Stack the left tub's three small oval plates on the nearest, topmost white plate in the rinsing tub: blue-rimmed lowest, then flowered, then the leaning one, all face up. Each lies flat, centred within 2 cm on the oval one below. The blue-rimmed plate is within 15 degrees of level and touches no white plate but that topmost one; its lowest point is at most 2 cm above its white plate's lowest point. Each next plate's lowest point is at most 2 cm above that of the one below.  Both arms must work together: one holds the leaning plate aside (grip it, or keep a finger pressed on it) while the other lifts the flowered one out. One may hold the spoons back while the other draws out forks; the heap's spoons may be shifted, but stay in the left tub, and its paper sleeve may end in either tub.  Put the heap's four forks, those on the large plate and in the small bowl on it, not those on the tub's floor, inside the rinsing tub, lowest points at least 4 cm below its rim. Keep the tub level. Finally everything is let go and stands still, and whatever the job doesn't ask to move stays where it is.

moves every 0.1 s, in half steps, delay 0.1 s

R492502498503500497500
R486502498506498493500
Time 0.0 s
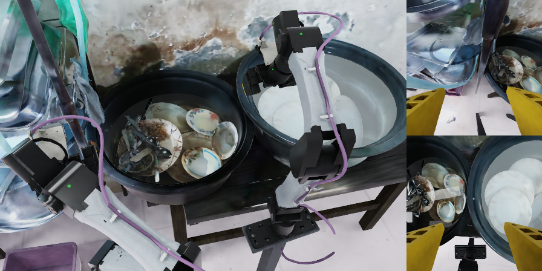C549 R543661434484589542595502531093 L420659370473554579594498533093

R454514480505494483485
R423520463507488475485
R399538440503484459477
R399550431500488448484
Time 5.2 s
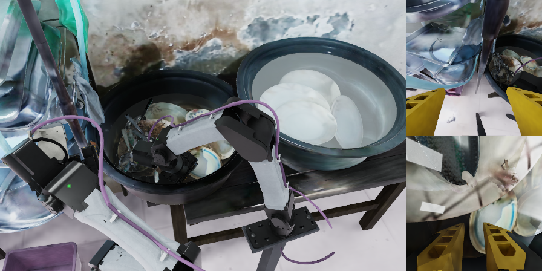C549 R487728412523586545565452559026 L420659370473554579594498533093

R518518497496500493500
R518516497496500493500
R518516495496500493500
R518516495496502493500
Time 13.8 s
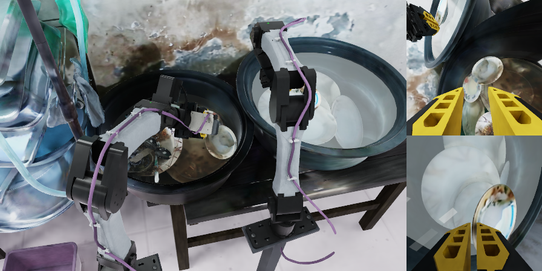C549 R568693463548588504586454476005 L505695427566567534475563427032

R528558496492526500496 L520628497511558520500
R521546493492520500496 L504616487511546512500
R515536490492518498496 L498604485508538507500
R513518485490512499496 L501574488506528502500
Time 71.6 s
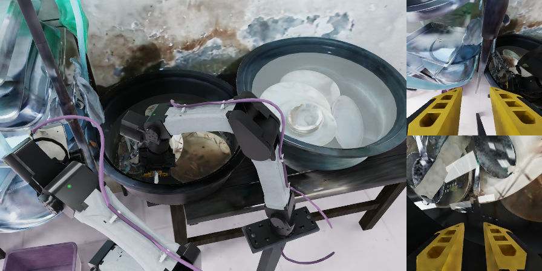C549 R464718399484599503598516511026 L421659370473555579594499533039

R494530515508496515500
R487530517508496515500
R479518517508496515500
R477514516507496512500
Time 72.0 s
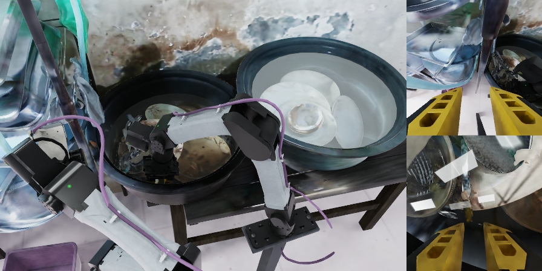C549 R465726398482598504598518512026 L421659370473555579594499533039

R481510515505496510500
R488512513505496506500
R495508511503496503500
R495502509
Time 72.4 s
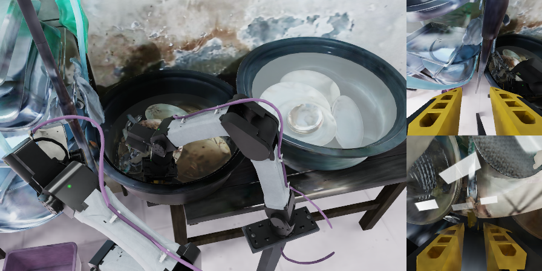C549 R463728399479598505597520512026 L421659370473555579594499533039

R496500507
R497498503
R497500503
R498500506
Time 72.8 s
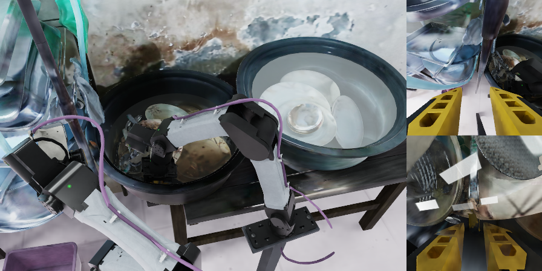C549 R463729399478597506597521513026 L421659370473555579594498533039

R498500506
R500500506
R500500506
R500500506
R500498506
R498498506
R500498506
R500498506
R498498506
R498498506
R500498506
R499496512
R496494520
R497494518503498503495
R496492515503498503495
R494490515503498505490
R494490513503498503490
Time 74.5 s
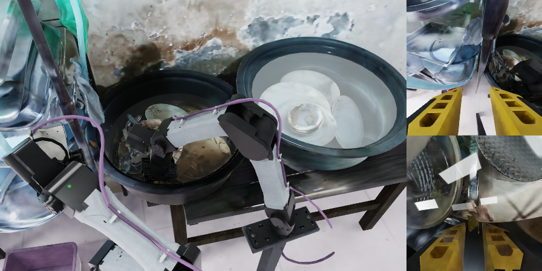C549 R463729400479598506597521513019 L421659370473555579594498533039

R494490513503498503491
R494490513501498502493
R496490513501498502495
R496490513501498502495
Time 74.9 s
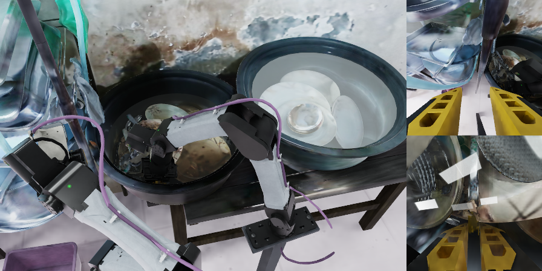C549 R463729400478597506597521514013 L421659370473555579594498533039

R496490513503498503505
R494490513
R495490509
R496492505
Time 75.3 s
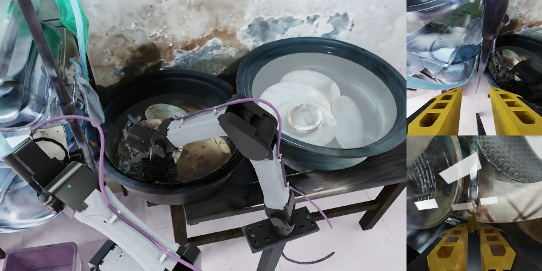C549 R463729400478597505597521514013 L421659370473555579594498533039

R510488503499494502500
R523482500496488499500
R544472498490474497500
R564464496485464496500
R588454490483454495500
R601448481481446493500
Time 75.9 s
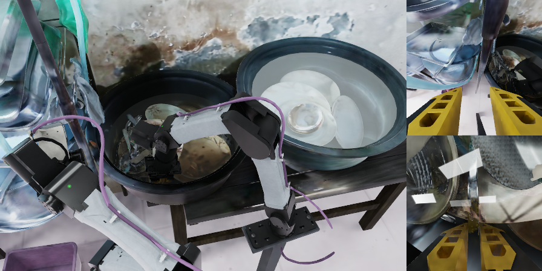C549 R468728401479598498594521525013 L421659370473555579594498533039

R609442475481440493500
R612438472483436493500
R611418476483438495500
R610398480483440493500
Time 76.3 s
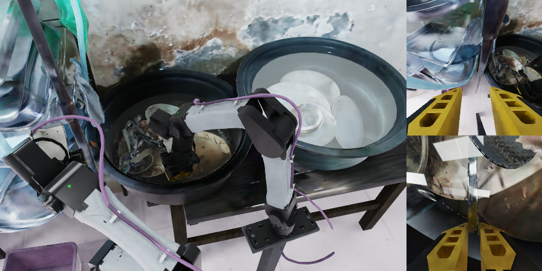C549 R483722400485598486586520547013 L421659370473555579594498533039

R598370485483446493500
R584344491487450496500
R563336489491460502500
R557342483495470503500
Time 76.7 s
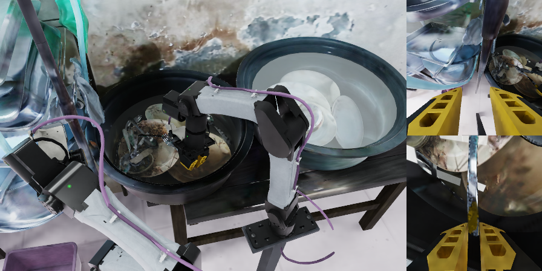C549 R492705402492597479575520563013 L421659370473555579594498533039

R549380475494480500500
R543412475494486498500
R538444476492492498500
R531458480494494498500
